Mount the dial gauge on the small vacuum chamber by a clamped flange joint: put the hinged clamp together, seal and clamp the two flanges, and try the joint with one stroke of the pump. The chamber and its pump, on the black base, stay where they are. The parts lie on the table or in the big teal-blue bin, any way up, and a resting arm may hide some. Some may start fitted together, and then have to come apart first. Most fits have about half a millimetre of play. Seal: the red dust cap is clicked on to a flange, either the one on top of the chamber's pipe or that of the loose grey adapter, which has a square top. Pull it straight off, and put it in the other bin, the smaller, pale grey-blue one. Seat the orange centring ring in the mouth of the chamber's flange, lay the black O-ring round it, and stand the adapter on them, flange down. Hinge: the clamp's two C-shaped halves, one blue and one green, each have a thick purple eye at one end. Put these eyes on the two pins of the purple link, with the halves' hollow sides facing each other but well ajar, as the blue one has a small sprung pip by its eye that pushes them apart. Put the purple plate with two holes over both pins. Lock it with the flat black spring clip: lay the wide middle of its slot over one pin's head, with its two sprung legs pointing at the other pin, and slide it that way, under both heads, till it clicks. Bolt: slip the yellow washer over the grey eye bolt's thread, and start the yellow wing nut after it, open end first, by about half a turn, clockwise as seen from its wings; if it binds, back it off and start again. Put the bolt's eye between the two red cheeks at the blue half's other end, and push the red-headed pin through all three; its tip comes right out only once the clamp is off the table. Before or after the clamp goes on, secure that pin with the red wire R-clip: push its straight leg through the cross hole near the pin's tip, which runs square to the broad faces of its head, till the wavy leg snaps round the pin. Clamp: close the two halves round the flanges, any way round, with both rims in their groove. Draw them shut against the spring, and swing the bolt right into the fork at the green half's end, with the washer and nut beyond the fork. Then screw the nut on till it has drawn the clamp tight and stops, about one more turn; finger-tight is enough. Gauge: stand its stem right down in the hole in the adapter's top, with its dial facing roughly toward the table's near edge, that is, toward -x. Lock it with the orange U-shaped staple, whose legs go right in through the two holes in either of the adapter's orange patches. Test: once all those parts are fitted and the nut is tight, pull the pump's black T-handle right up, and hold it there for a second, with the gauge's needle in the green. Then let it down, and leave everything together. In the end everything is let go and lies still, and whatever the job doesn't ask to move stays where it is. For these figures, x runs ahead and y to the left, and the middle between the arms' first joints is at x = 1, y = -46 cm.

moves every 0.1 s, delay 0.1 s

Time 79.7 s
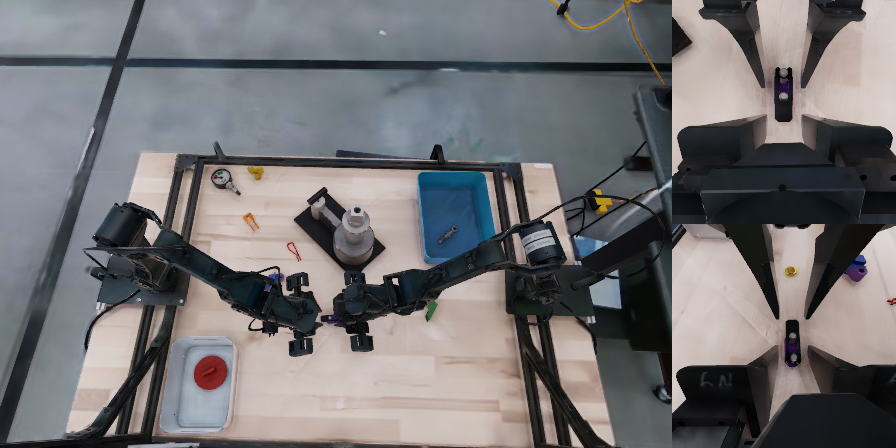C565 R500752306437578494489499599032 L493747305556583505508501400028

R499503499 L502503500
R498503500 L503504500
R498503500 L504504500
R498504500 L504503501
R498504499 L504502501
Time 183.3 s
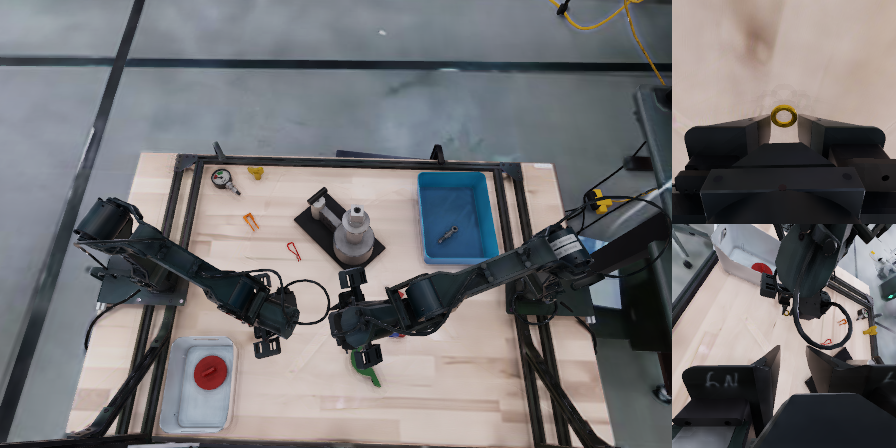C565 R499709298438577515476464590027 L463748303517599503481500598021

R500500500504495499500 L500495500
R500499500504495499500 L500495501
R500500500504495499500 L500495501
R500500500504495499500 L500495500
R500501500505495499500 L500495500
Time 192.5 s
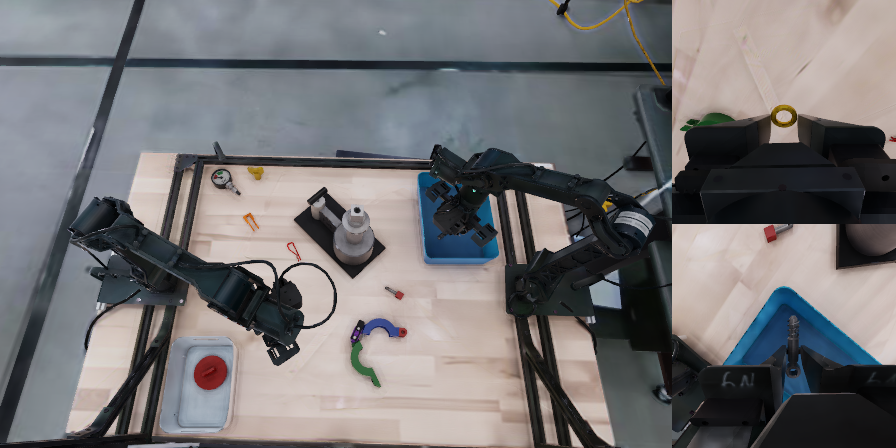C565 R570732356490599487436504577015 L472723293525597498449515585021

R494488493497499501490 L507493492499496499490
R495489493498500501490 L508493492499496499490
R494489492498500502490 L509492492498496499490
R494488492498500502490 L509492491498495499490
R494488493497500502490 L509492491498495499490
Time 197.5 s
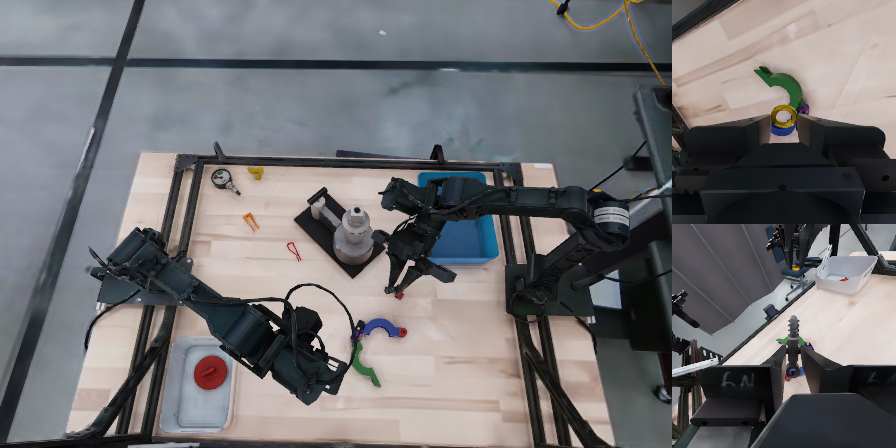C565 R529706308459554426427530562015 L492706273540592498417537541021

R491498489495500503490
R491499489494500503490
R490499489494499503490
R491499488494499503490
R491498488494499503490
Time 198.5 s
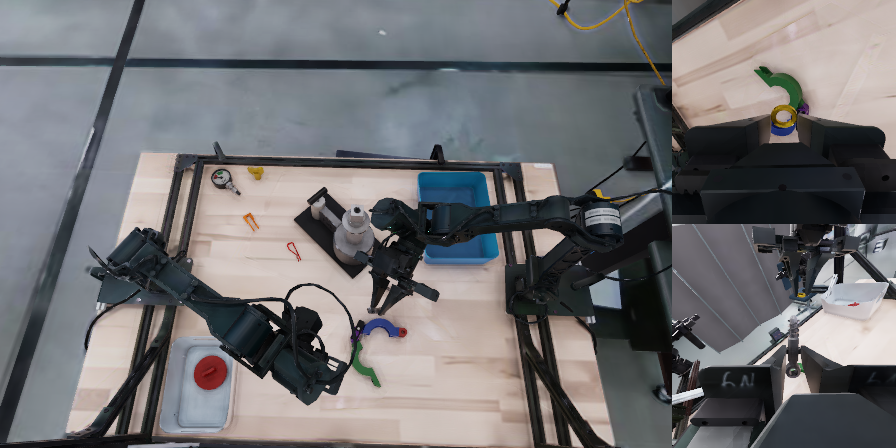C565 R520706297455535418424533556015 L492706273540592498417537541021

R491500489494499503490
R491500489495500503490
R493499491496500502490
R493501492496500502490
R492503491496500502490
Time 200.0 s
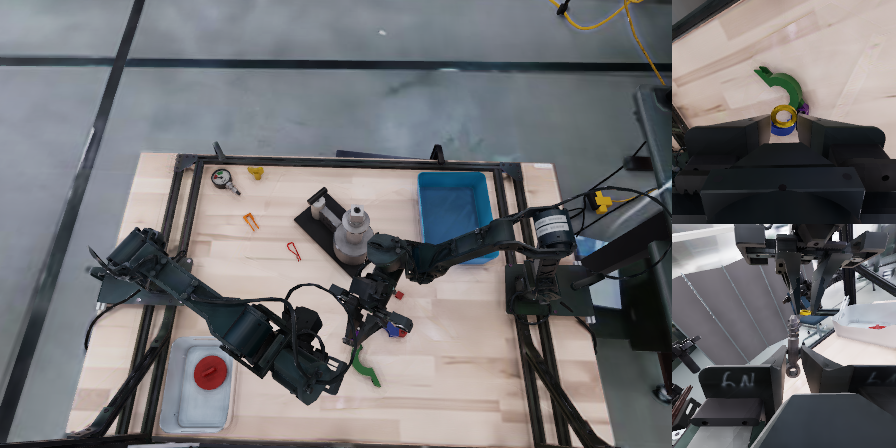C565 R507710281453509412419536547015 L492706273540592498417537541021

R491504489496499502490
R491504489496499503490
R491504490497500503490
R493503491497500502490
R493503492497500501490
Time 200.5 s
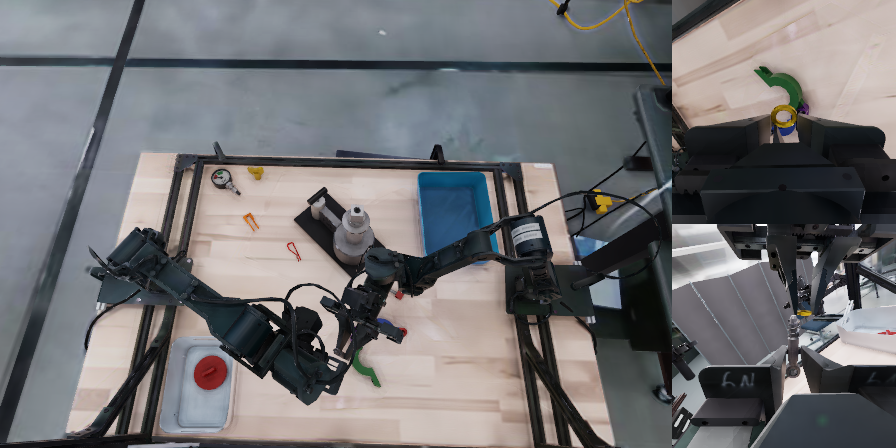C565 R503712276453503412418536545015 L492706273540592498417537541021

R493503493497500501490
R494503493498500501490
R494502494498500502490
R495502494
R495501495498500501490
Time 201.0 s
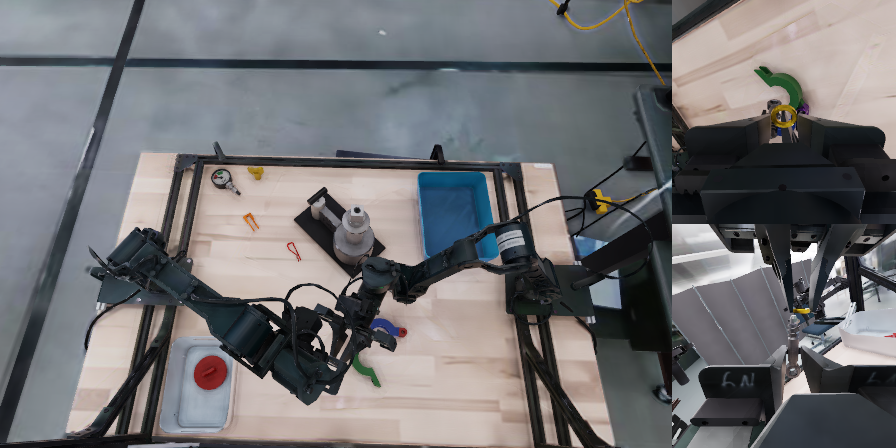C565 R499714273453498412417536543015 L492706273540592498417538541021

R496501496498500501490
R496501496
R497501495498500501490
R497500496
R497501497
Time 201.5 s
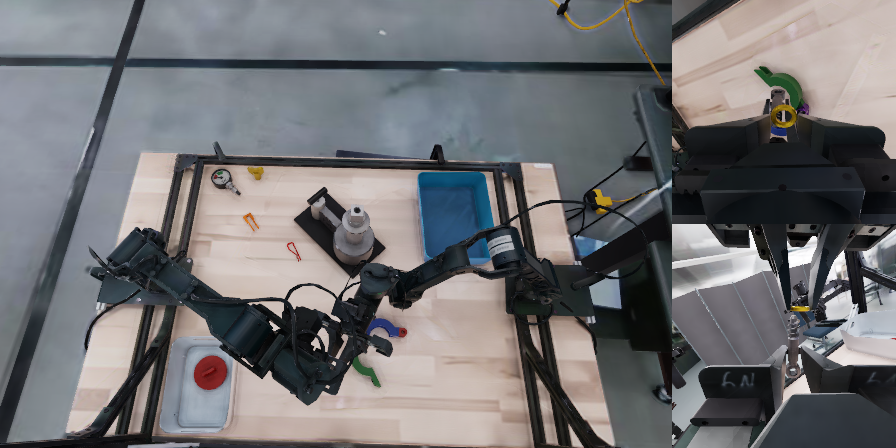C565 R498715270453495412417536542015 L492706273540592498417538541021

R497501497499500501490
R497501496
R497501496498500501490
R497501496
R497500496
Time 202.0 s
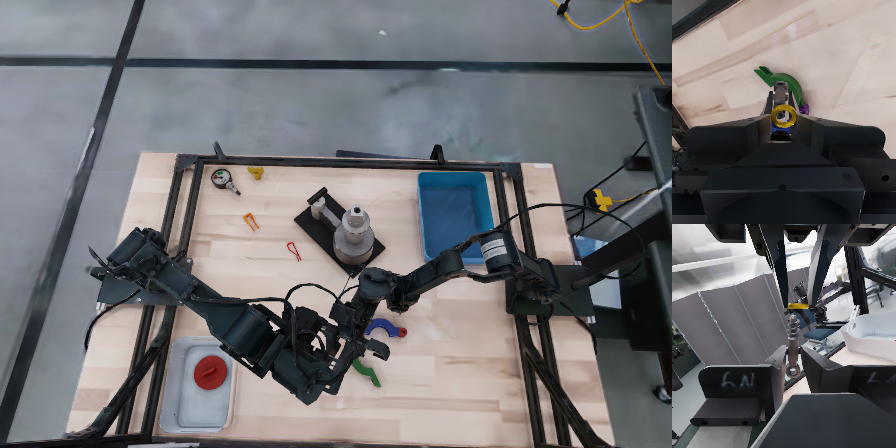C565 R496716269453493412416536541015 L492706273540592498417538541021

R496500497499500501490
R496501497
R498500498498500500490
hold
hold
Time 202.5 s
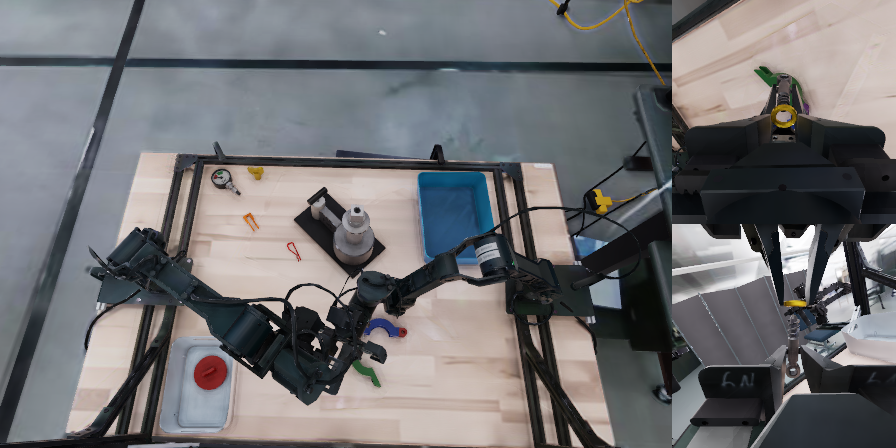C565 R495717268453491412416536541015 L492706273540592498417538541021

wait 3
L501502500
L502503498501500499490
L501504499502499499490
L501505498
L501504499
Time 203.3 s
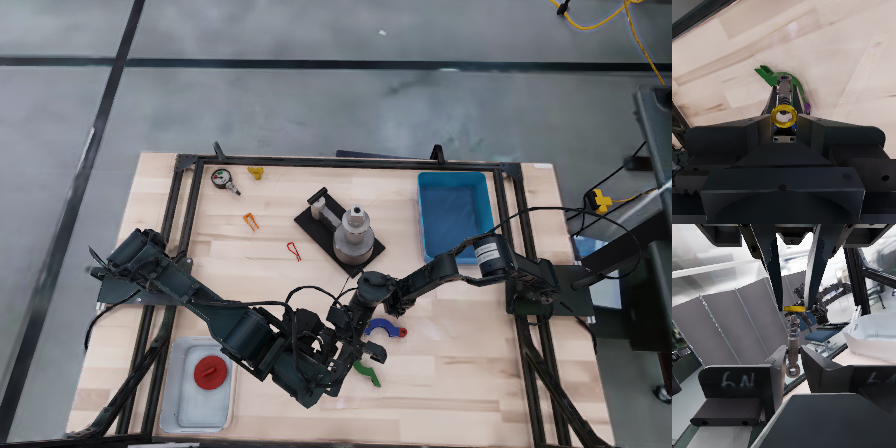C565 R495717268453491412416536541015 L493707272541591500417538542021

L501502499
hold
hold
hold
hold
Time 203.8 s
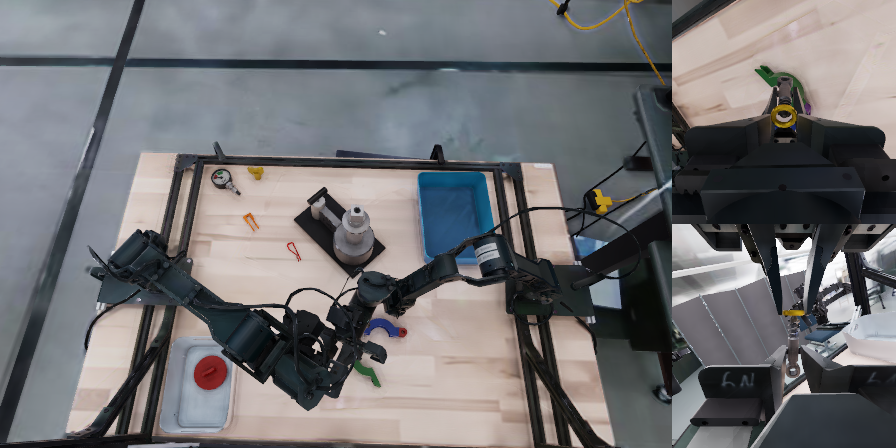C565 R495717268453491412416536541015 L493708272541591500417538542021

hold
L500502500
L501504500
L500504499
L501503499
L501503500
L502504500
L501505499
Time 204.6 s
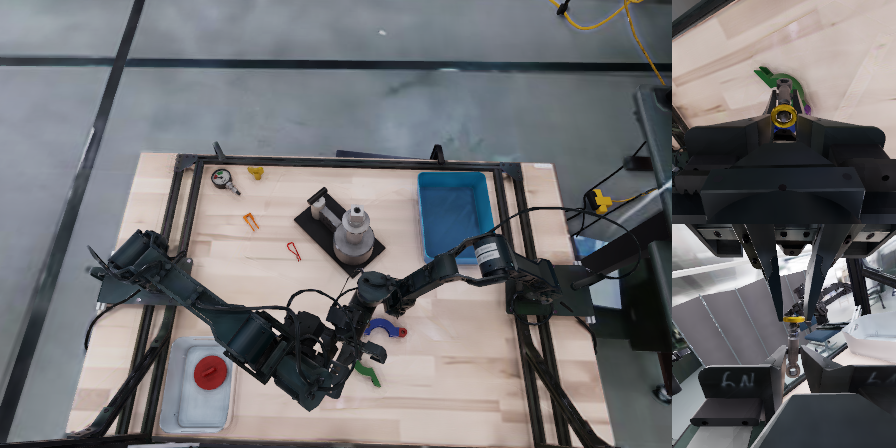C565 R495717268453491412416536541015 L494709272541591500417538541021

L501503499
hold
hold
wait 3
L500500500500500500516
L500500500501500500516
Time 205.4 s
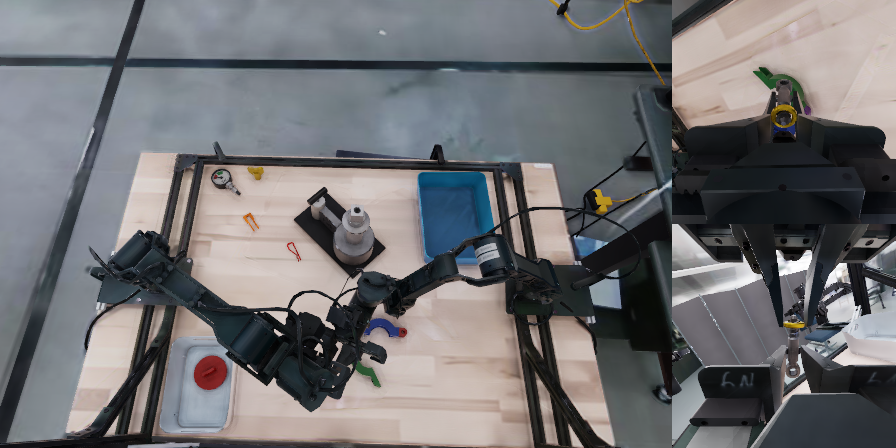C565 R495717268453491412416536541016 L494710272541591500417538541022

L500500500500500500513
hold
hold
hold
hold
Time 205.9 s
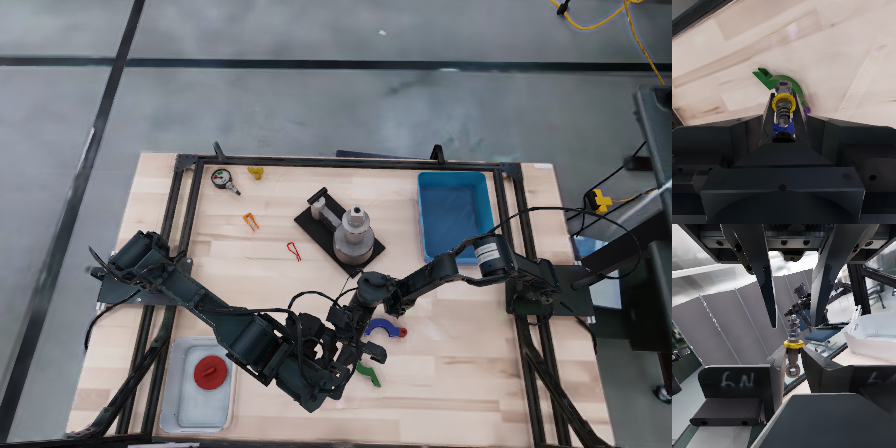C565 R495717268453491412416536541016 L494710272541591500417538542035

L498494501
L495490502
L494486502
L495486503
L495486503
L497489502
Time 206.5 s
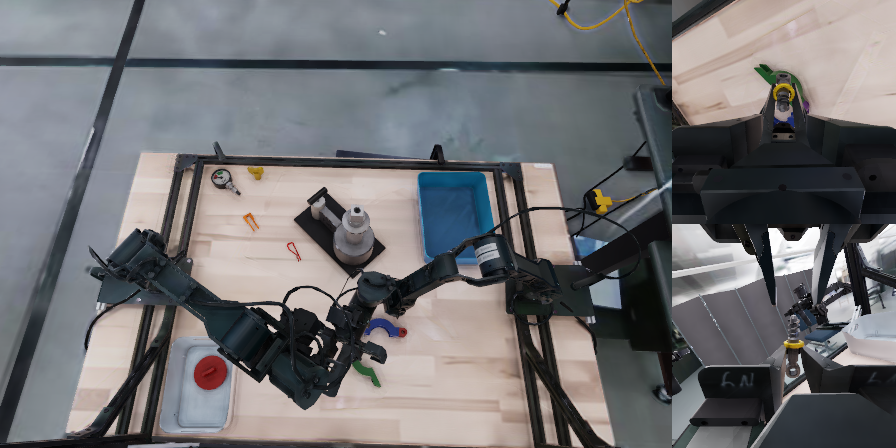C565 R495717268453491412416536541016 L492704273541591500417537542035

L498495501
hold
hold
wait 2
L499496515500496501500
L494482551498486501500
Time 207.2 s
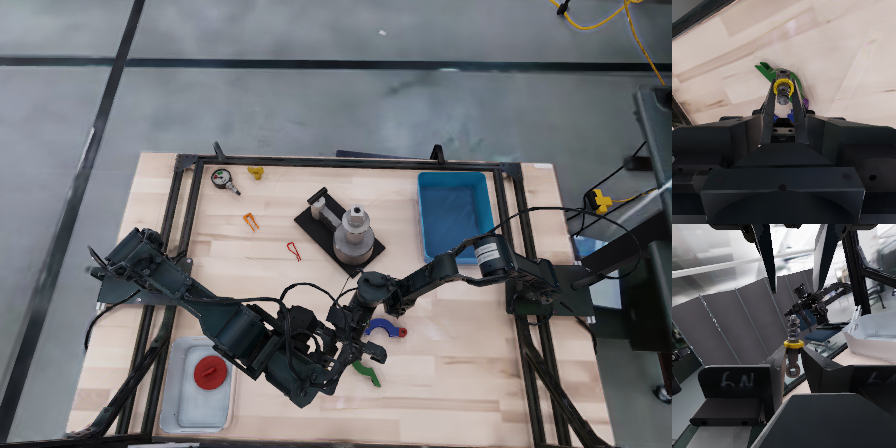C565 R495717268453491412416536541016 L491702274541591500417537541035

L483471589496475502500
L468467604495469502500
L460473590495471502500
L467483557496480501500
L485494523498492501500
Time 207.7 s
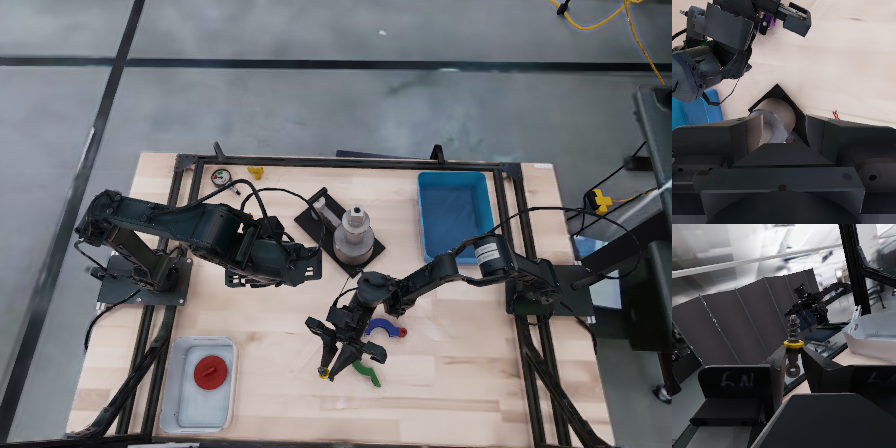C565 R495717268453491412416536541016 L478688316536593511407537497035

L497499504
hold
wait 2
L501502503500498500500
L505507511500495501500
L509512523499490502500
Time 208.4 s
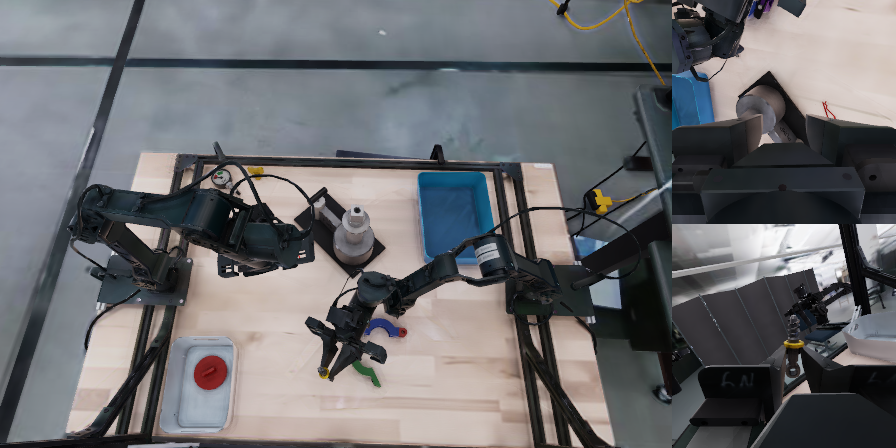C565 R495717268453491412416536541016 L477689319535593512407536494035

L511519536498484503500
L511525548496480504500
L509530558495476505500
L505533567495474505500
L498537573495471506500
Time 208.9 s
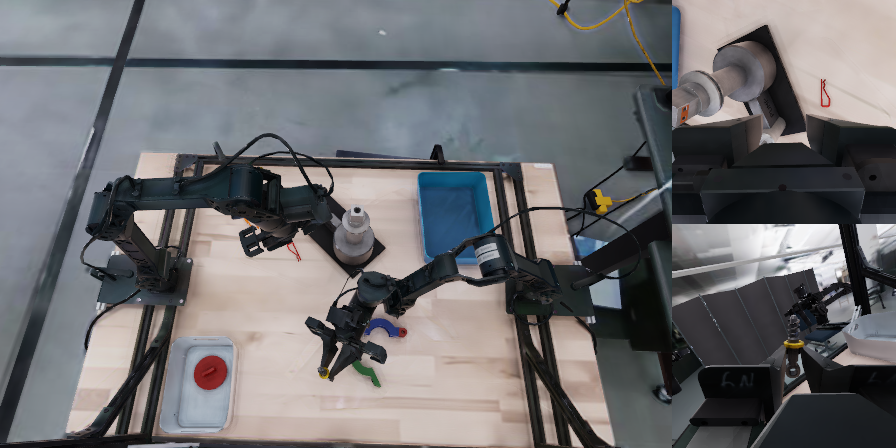C565 R495717268453491412416536541016 L482702344522596517413528459035

L489539578493469505500
L479541580492468504500
L470542578492468504500
L462541572492468504500
L456539566493469503500
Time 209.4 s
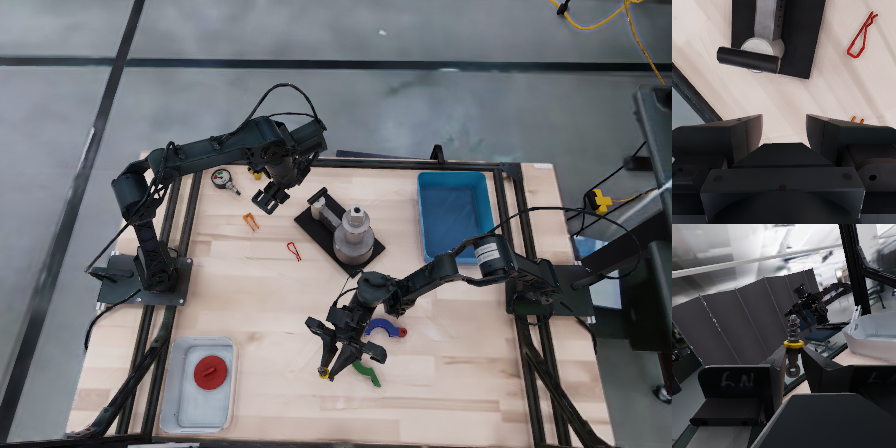C565 R495717268453491412416536541016 L470722383505599513448513416035

L452536558493471502500
L452533548493474501500
L455529538494477500500
L462524529496482500500
L471518520497486500500
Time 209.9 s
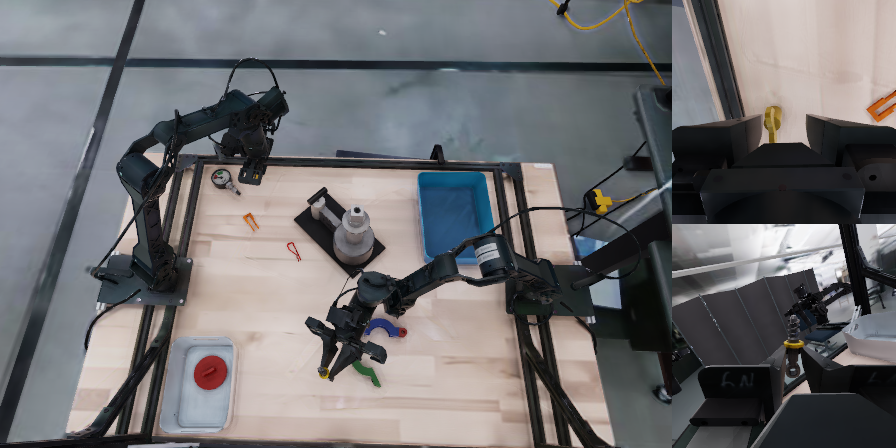C565 R495717268453491412416536541016 L449737404499600504485504401035

L483510511498492500500
L494504503499497500500
hold
hold
hold
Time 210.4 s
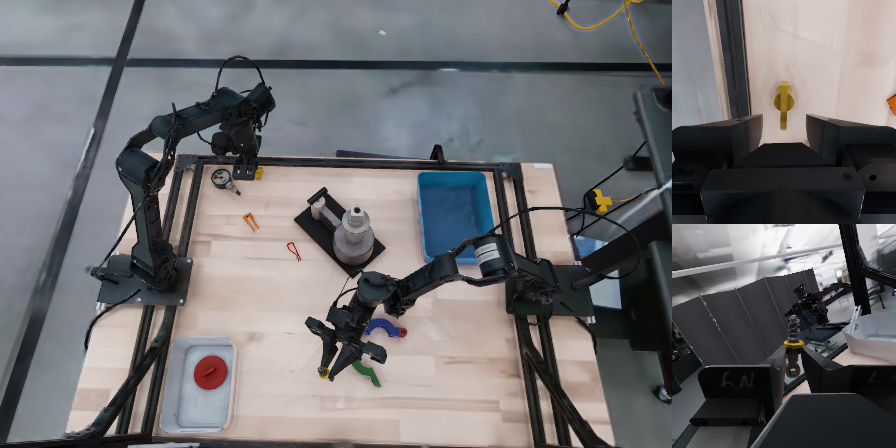C565 R495717268453491412416536541016 L443740408499600501495501400035

hold
hold
L500503500500500500486
L500505500500500500486
L501506500500500500491
L501505500
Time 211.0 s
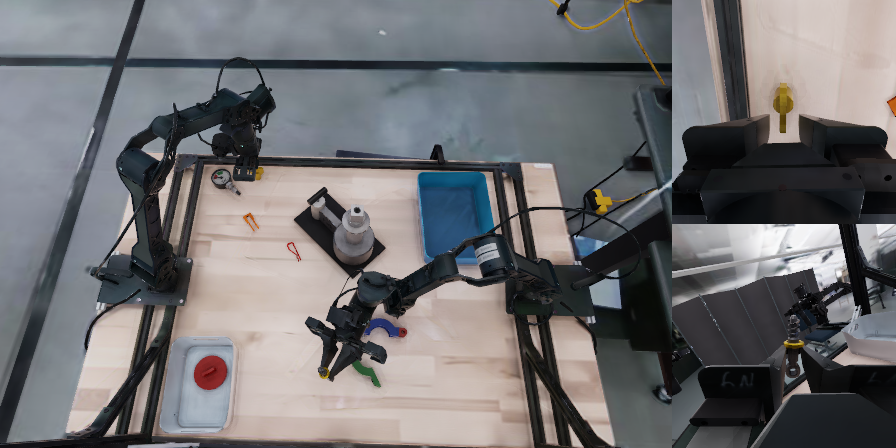C565 R495717268453491412416536541016 L443742408499600501495501400023

L501505501
L501504500
L501504500
L501505500
L501505500
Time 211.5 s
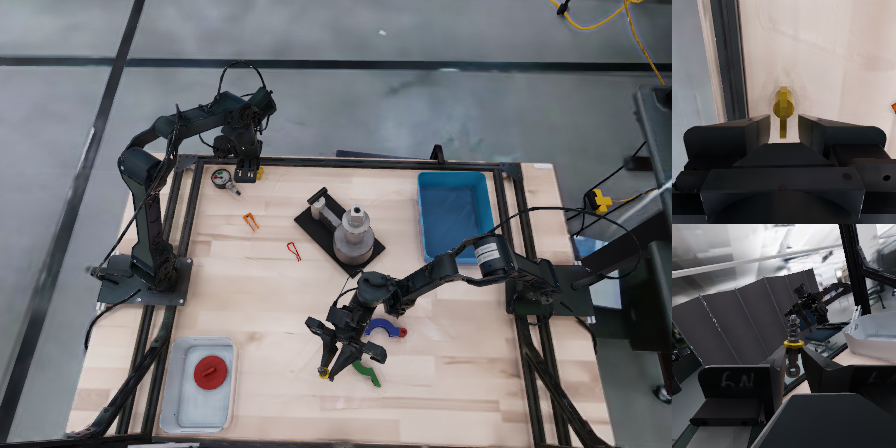C565 R495717268453491412416536541016 L443744408499600501495501400022

L501505500
L500504500
L501505499
L501505500
L501503500
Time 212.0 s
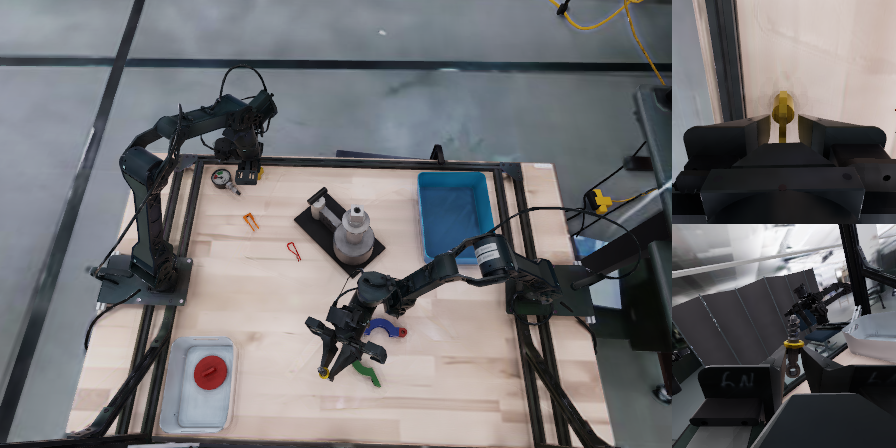C565 R495717268453491412416536541016 L444746408499600501495501400022

hold
hold
hold
hold
L500500500500500500478
L500500500500500500478
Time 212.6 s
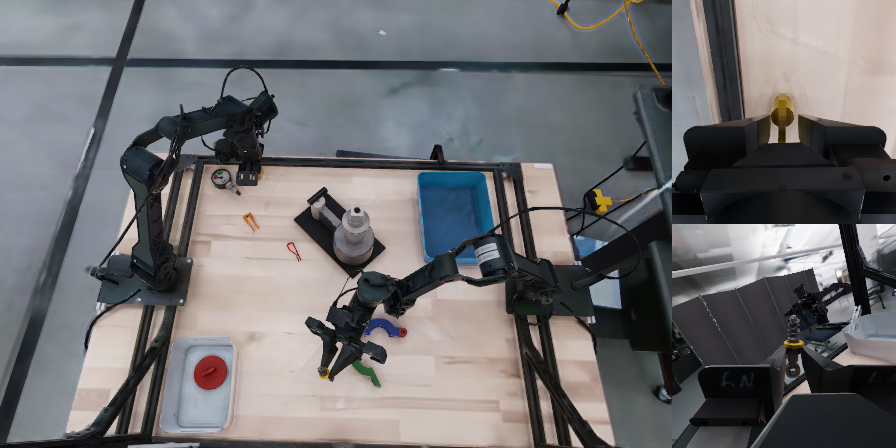C565 R495717268453491412416536541016 L444747408499600501495501400011

L500500500500500500490
L500500500500500500495
L500500500500500500495
L500500500500500500495
L500494500
L499489500
L500484500
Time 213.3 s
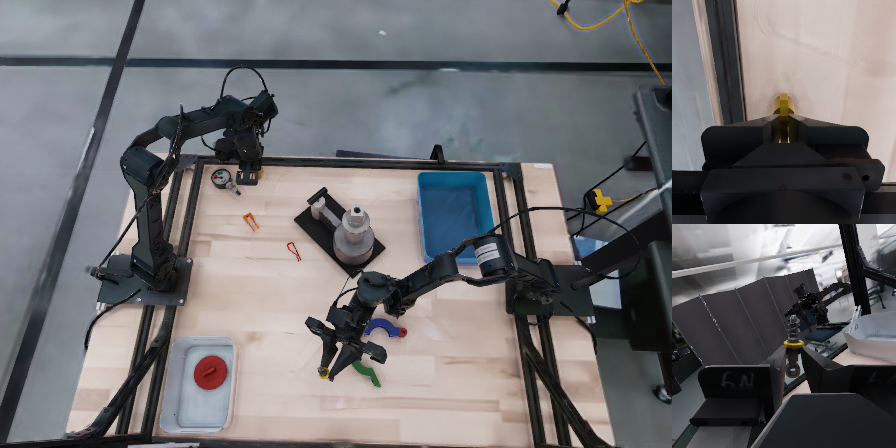C565 R495717268453491412416536541016 L444745408499600502495501400006

L500489500
L500495500
hold
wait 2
L505496497500502500495
L518485487502507499495
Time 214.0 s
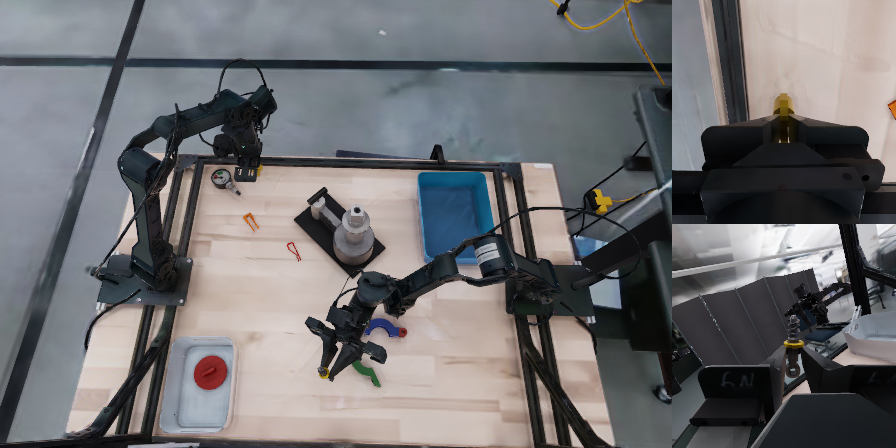C565 R495717268453491412416536541016 L444742408499600501495501400006

L534470472504514498495
L545458457505520496495
L548450442506525495495
L545445430506527494495
L537444422506528494495
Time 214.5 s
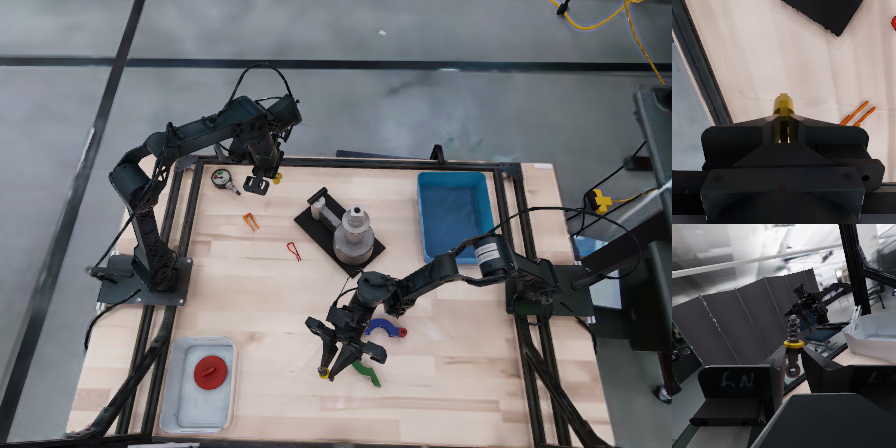C565 R495717268453491412416536541016 L463724388507599508465510407006

L525446420506528493495
L513451424505526493495
L503459435504522494495
L497469451502517495495
L496482471501510497495
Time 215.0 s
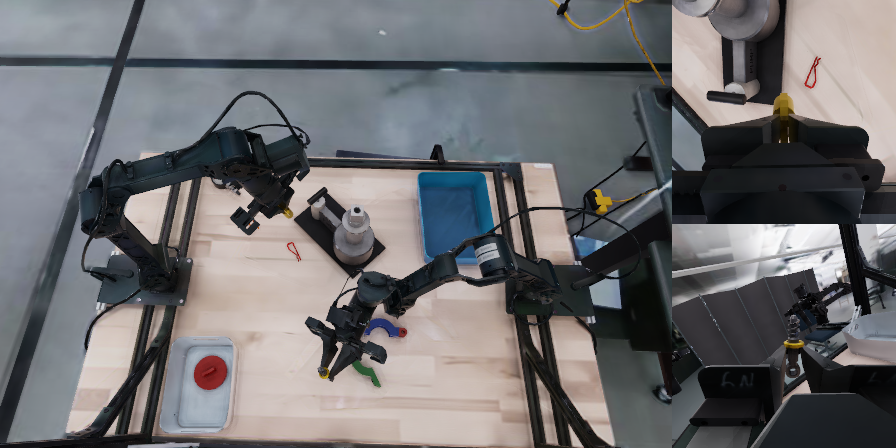C565 R495717268453491412416536541016 L472698350523597509429523433006

L498493488501504499495
L500499498
hold
hold
hold
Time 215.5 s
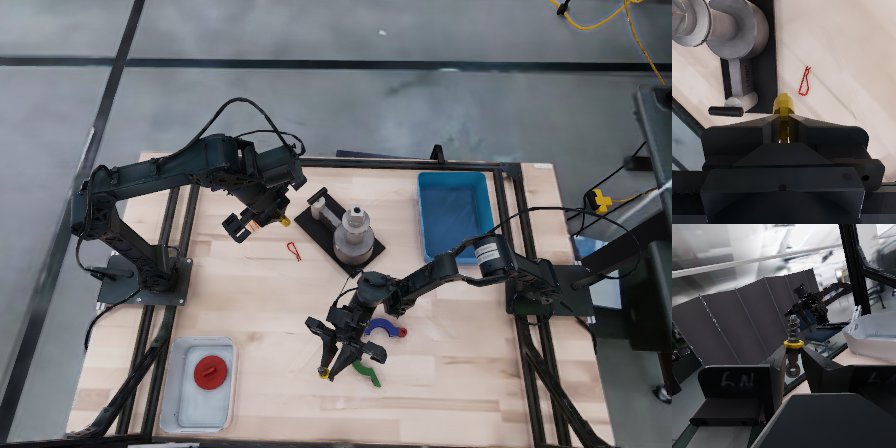C565 R495717268453491412416536541016 L471696347525597509427525436006

hold
L503499496500502500495
L511497483500507499495
L522494467501513498495
L530492449501520497495
L532491434501524496495
L529491422501527496495
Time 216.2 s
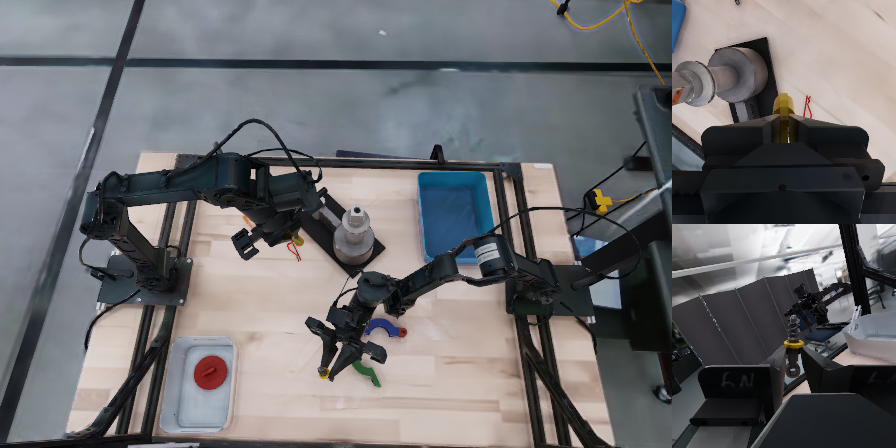C565 R495717268453491412416536541016 L482693327530595503414528457006

L523491413501528496495
L514492409500528496495
L504493413500526496495
L497495423500522496495
L494496440500517497495
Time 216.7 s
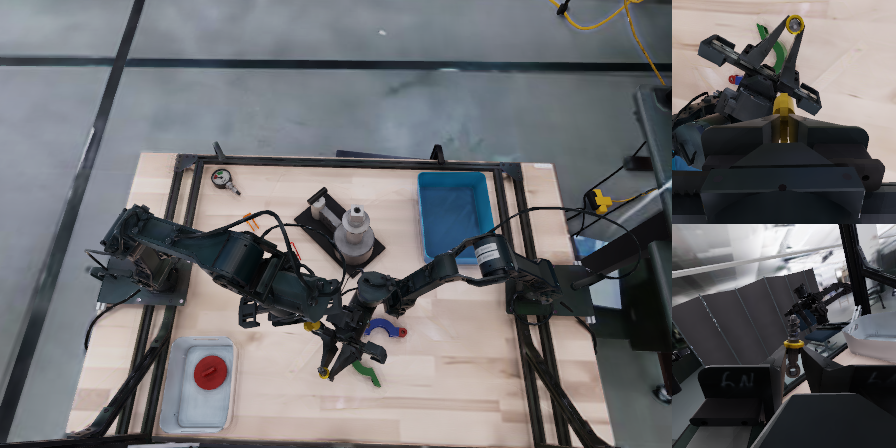C565 R495717268453491412416536541016 L487690284534593488406534500006

L495498464500510498495
L498499487500504499495
L500500498
hold
hold
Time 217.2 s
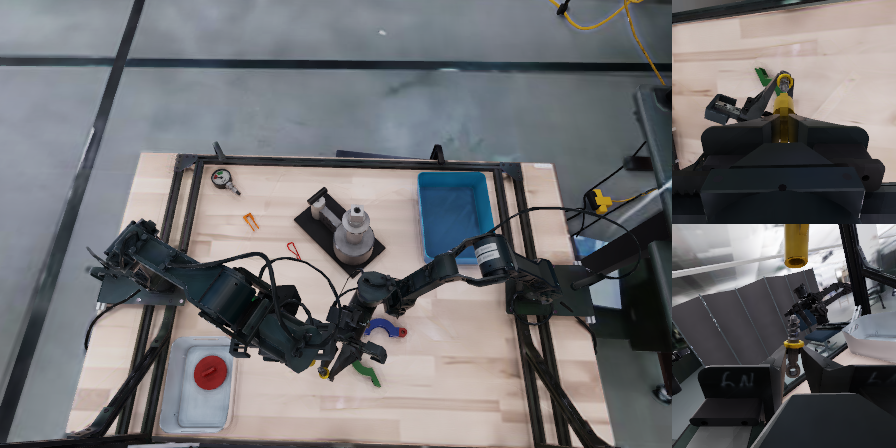C565 R495717268453491412416536541016 L486690275535593485407536508006

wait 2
L503508498
L510523495
L511529495
L506516497
L501504500
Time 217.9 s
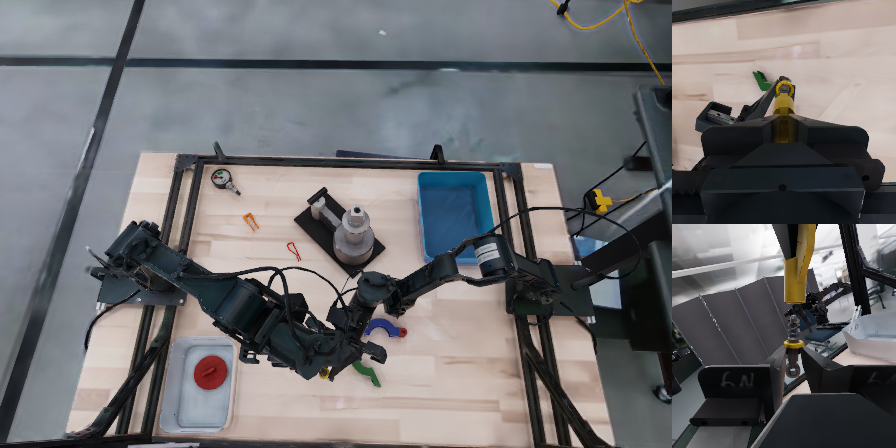C565 R495717268453491412416536541016 L489698274534593485407536508006

hold
hold
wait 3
L502502498498500501495
L503505497497501501495
L503506498
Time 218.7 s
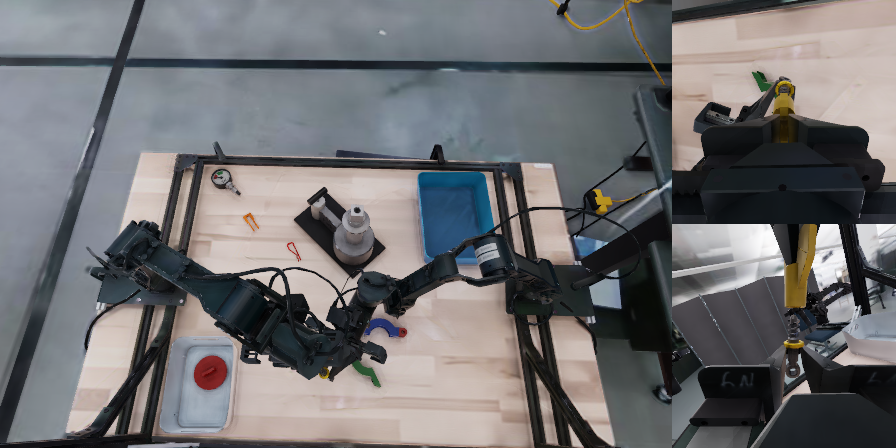C565 R495717268453491412416536541016 L490699273534593483407535507006

L502506498
L501504500
L500503500
L501501501
L502500500
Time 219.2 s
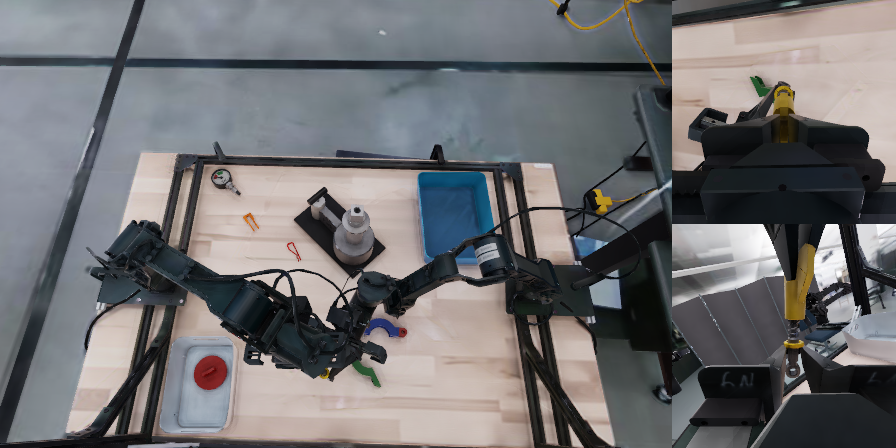C565 R495717268453491412416536541016 L490701273533593483407535508006

L502500499
L501501497
L500501498
L498501499
L499503501
